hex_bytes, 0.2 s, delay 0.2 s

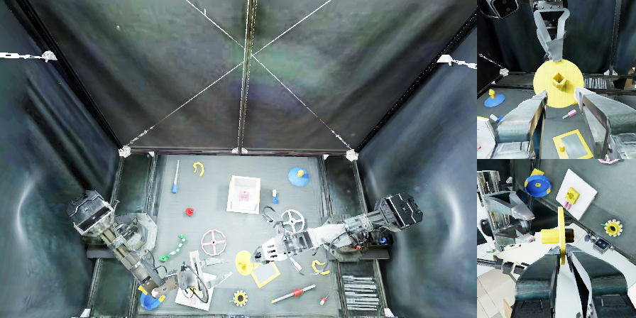R 79 892 102, -68 72 -14, 68 70 23, 5. L -4 908 77, 97 -2 25, 25 4 -97, 29. Camera 1236, 3 89 46, 100 -3 0

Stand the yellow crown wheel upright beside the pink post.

800800800800800800FFF7FB7FD7FF80080080085E
